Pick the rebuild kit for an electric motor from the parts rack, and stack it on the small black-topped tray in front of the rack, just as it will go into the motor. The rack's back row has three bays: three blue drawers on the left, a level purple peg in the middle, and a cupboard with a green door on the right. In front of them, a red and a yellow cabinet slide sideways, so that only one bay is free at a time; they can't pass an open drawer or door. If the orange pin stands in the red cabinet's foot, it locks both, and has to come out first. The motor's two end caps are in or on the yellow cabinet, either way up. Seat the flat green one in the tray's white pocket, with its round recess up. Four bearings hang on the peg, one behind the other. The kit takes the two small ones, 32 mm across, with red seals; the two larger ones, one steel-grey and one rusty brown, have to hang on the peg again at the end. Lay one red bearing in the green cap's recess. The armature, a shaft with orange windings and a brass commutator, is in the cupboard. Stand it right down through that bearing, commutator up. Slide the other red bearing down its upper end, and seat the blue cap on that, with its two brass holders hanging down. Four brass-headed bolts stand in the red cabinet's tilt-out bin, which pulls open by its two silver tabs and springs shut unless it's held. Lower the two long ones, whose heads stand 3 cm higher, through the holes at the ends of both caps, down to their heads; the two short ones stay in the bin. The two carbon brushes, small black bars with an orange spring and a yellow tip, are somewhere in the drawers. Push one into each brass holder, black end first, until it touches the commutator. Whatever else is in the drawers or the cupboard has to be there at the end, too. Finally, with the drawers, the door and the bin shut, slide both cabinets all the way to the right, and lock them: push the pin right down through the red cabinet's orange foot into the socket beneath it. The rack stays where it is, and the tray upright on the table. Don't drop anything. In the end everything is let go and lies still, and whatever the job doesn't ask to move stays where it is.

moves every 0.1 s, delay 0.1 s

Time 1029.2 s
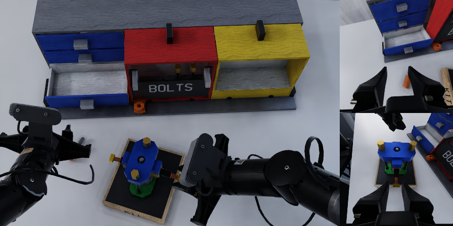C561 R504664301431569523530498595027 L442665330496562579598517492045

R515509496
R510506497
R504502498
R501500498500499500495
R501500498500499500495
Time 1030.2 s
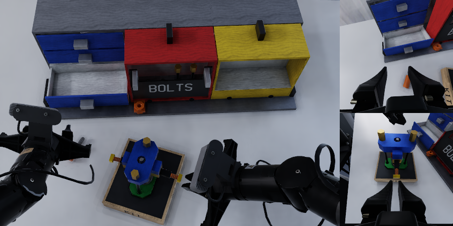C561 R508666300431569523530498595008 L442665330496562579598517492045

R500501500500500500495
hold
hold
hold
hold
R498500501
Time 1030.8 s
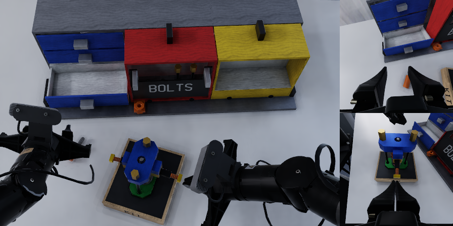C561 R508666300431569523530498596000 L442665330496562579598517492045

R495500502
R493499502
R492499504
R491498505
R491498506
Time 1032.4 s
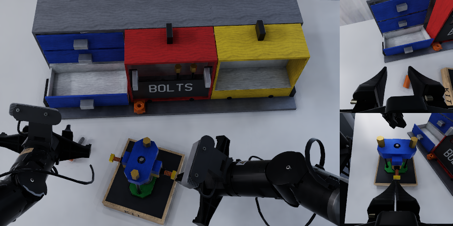C561 R505665302431569523530498595000 L442665330496562579598517492045

R504499499
R502499498
R502499498
R501499498
R501499499
hold
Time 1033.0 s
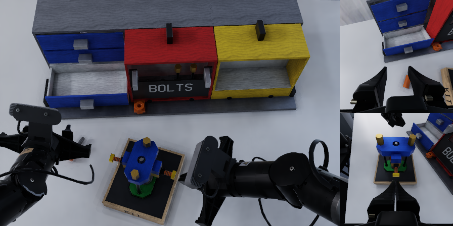C561 R506665301432569523531498595000 L442665330496562579598517492045

hold
hold
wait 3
R504497499 L507506511501497497500
R507494499 L515512523502494494500
R509492498 L520516531503493491500
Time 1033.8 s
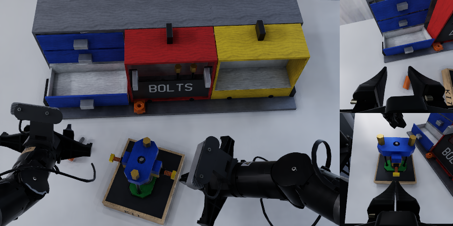C561 R507664301431569523529497596000 L443668333494562578599515495045

R507495499 L516510524504495493500
R510504506499500498524 L518512523505496492500
R514512514499500496524 L521516525505496491500
R516516518499500495515 L523517526505495490500
R519521522499499494518 L516510517504497493500
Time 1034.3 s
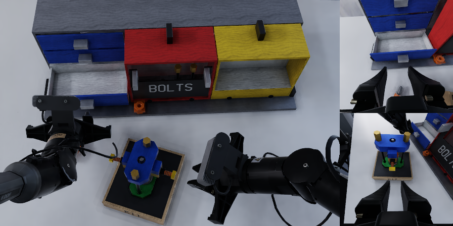C561 R512666304434571523530497595024 L451675343494559580600504504045

R521523525500498494516 L508503508503499496500
R517518520500498496507 L504499503
R508510511 L502501508
R501504505 L501505515
R498501503 L499506521
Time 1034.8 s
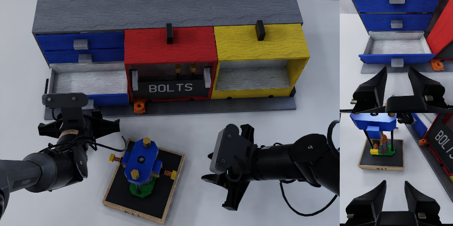C561 R519672309437575522528495596040 L453677347495558581600501505045

R498501503 L498506524
R498501503 L498504531
R499501503 L498502537
R499500503 L498501541
R499500502 L497500541
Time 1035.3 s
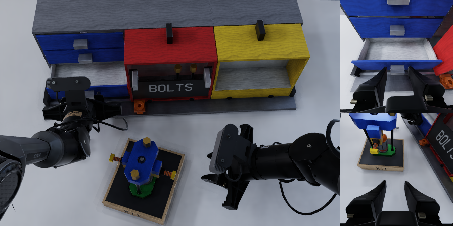C561 R518672310437575521527495596040 L452679361495557582600499506045

L497500537
L497500534
L498500524
L499500515
L499500509
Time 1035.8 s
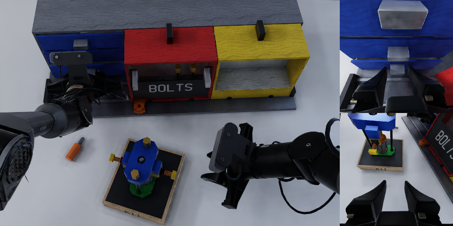C561 R518672310437575521528496596040 L452679374496557582600500505045

L499500508
L499496500
L499492494
L500490491
L500490491
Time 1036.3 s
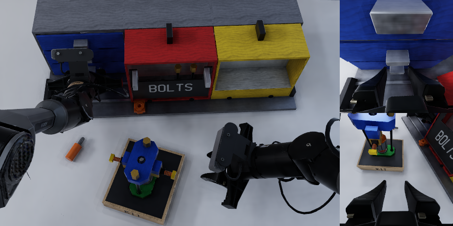C561 R518672310437575521528496596040 L451679374496558581600501505045

L501490491
L502490491
L502490490
L502490489
L502491489
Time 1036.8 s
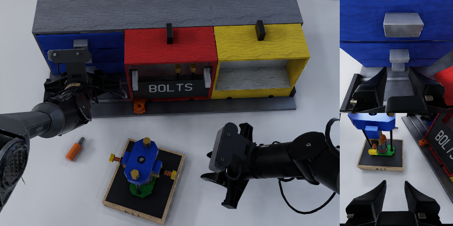C561 R518672310437575521528496596040 L451677372495558582600501505045

L502492491
L502493494
L502495495
L502495496
L501495496
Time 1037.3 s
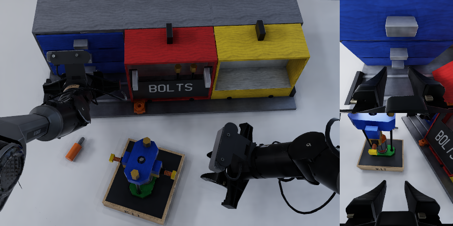C561 R518672310437575521528496596040 L451676370495558581600501505045

L501495497
L501497497
L501499498
hold
hold
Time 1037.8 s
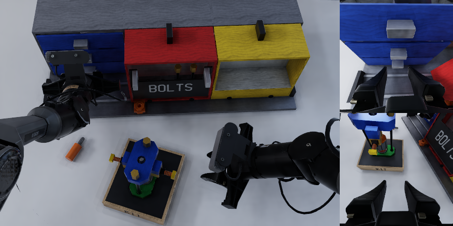C561 R518672310437575521528496596040 L451674369496558582600500505045

hold
hold
L498501494499496493500
L496502488498491487500
L495502485496488482500
L495502484496488480500
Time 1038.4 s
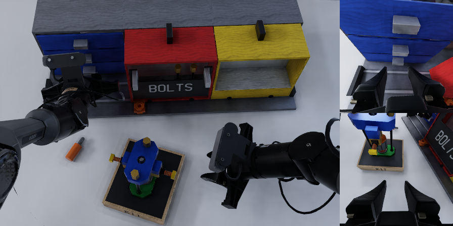C561 R518672310437575521528496596040 L451675366496560580599491511045

L494502484495487479500
L491503485495485479500
L491503485495485480500
L492503486495485481500
L492503486495485481500
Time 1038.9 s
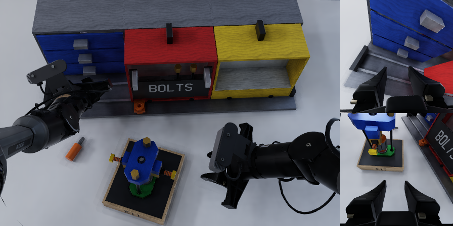C561 R518672310437575521528496596040 L449675359499566575589466531045

L492502486495485481500
L492503486495484480500
L493503486495484480500
L493503487495484481496
L494502487494484482500
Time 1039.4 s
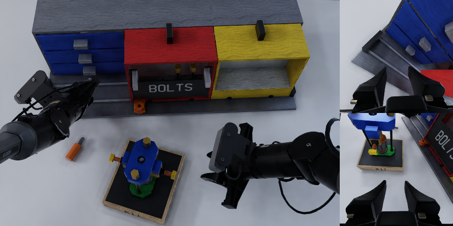C561 R518672310437575521528496596040 L447676353502571570567447552043

L494502487494484482500
L494503487494484482500
L494503486494482481500
L494503486494482482500
L495502486494483483495
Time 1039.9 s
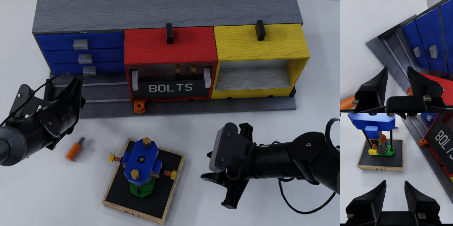C561 R518672310437575521528496596040 L446676348504576565540439568042

L495502487494483483495
L495501486494482482500
L496501486493482482500
L496501486493482483500
L497500486493482483500
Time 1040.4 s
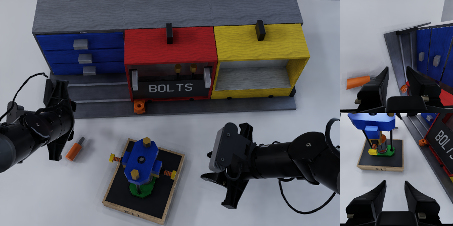C561 R518672310437575521528496596040 L445676342508579560507439579037

L497500485493481483495
L497500485492482484495
L497500485492482484500
L498501485492482485500
L498501484492482485500
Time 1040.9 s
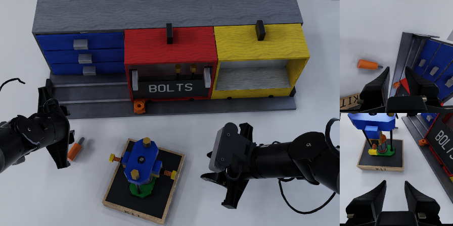C561 R518672310437575521528496596040 L445675336512582555473449582032

L499501484492482485500
L499502483492482485500
L500502483492482485500
L500503484491482485500
L501503484491481484500
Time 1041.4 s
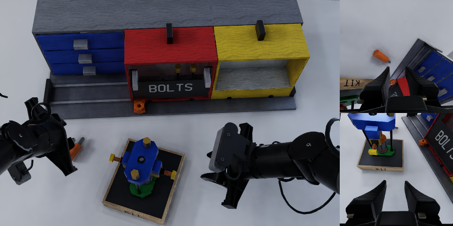C561 R518672310437575521528496596040 L445675329516585550446465576032

L501503484491480484500
L501504484491480485500
L500506485491480486500
L499508487492482487500
L499507490493485490500
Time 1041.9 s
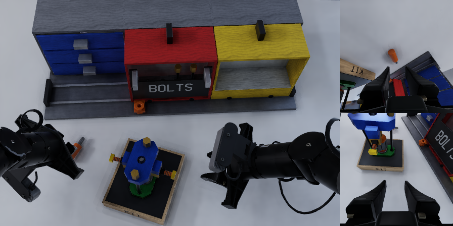C561 R518672310437575521528496596040 L445676323520587545423485562032

L499507493494488492500
L498507494495489493500
L497508494495490494500
L497509494494490494500
L497509495495491494500
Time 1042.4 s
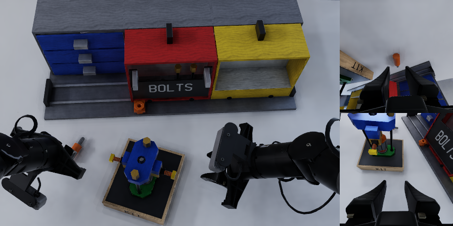C561 R518672310437575521528496596040 L445678321521587544414494551032

L498508496496493496500
L499507496496496497500
L499506497497498499500
L499506498497498499500
L499506498497498499500
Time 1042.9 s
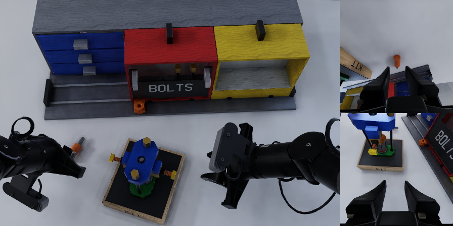C561 R518672310437575521528496596040 L444678321521587544412498547032

L499506498497499499500
L499505498
L499503499
hold
hold
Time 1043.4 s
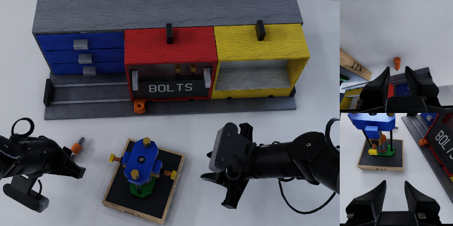C561 R518672310437575521528496596040 L444680320521588542411500546032

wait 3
L502505503
L503510505
L504511507
L502507506
L501506505
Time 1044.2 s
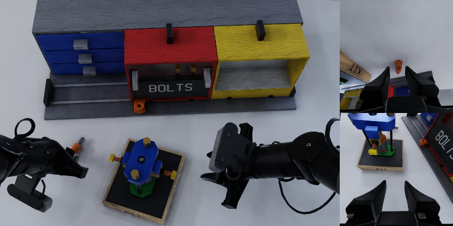C561 R518672310437575521528496596040 L445683321523589540411502546032

L501506505
L502507505
L502507505
L502507505
L501506504
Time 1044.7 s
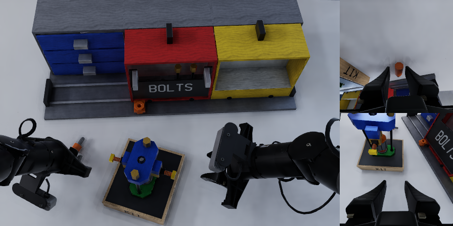C561 R518672310437575521528496596040 L446686322523589541411502546032

L500503503501501502494
L500501502501501502494
L500501501500501501488
L500501501500501501488
L500501500500501501488
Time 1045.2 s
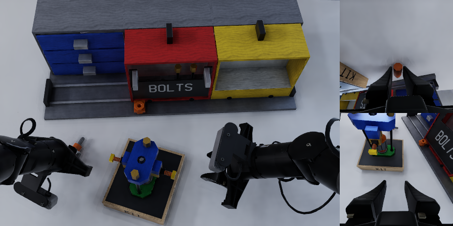C561 R518672310437575521528496596040 L446687324522588542411500546018

L500501500500501501490
L500501500500501501494
L500501500500501501494
L500501500500500500494
L500501500500500500504
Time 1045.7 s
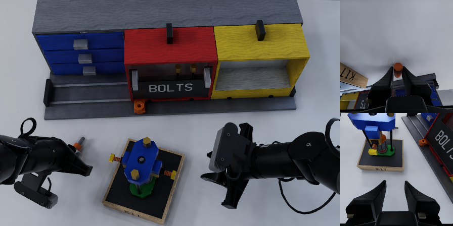C561 R518672310437575521528496596040 L446687324522588542411500546018

hold
hold
L500491499
L499482499
L500481503503505505500
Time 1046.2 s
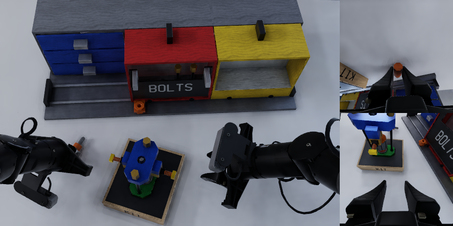C561 R518672310437575521528496596040 L446686323521589540411500546018

L501480509507512510500
L502482514510516512500
L502484515511517513500
L501485517512517514500
L502486517513518515500
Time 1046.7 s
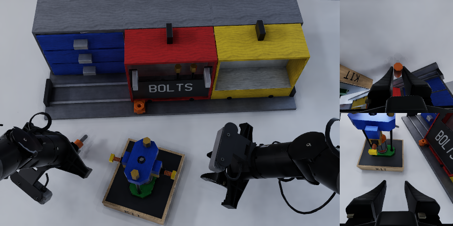C561 R518672310437575521528496596040 L447683326517589542423485562018

L502487518513519515500
L502488518512519515500
L503489519512519515500
L503490518512519515500
L504491518512519515500
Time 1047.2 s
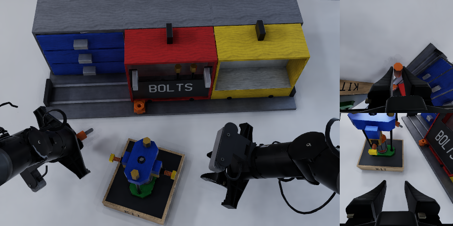C561 R518672310437575521528496596040 L448681331512586550448463577018

L504490518512519515500
L505489518511519515500
L505489518511519515500
L505488519512519515500
L506488519512519515500
